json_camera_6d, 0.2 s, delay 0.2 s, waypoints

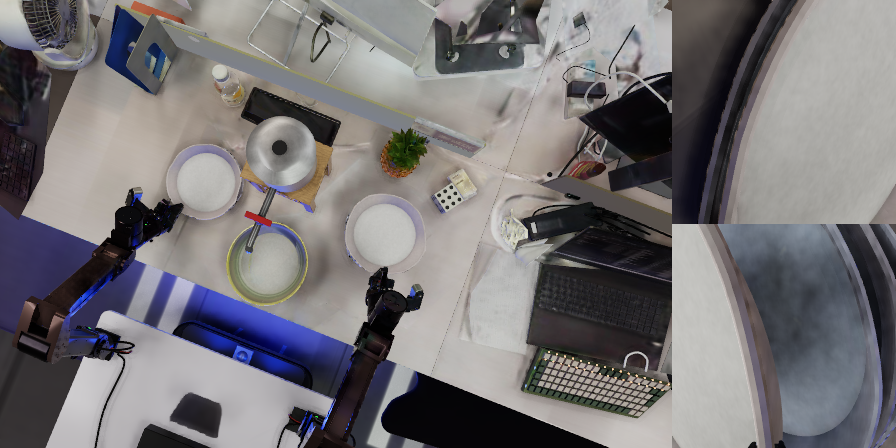R 110 120 1400, 8 -64 77, -10 76 64, 3. L -415 -43 1483, 50 -49 72, 48 -54 -69, 3. Camera 1514, 0 -7 -100
{"right": {"position": [0.110, 0.120, 1.400], "rotation": [0.991, 0.133, 0.004, -0.105, 0.759, 0.642], "gripper": 0.003}, "left": {"position": [-0.415, -0.043, 1.483], "rotation": [-0.723, -0.690, 0.032, 0.481, -0.536, -0.694], "gripper": 0.003}}

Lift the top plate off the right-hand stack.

{"right": {"position": [0.110, 0.120, 1.400], "rotation": [0.992, 0.128, 0.003, -0.100, 0.754, 0.649], "gripper": 0.000}, "left": {"position": [-0.415, -0.043, 1.483], "rotation": [-0.723, -0.690, 0.033, 0.481, -0.538, -0.692], "gripper": 0.016}}
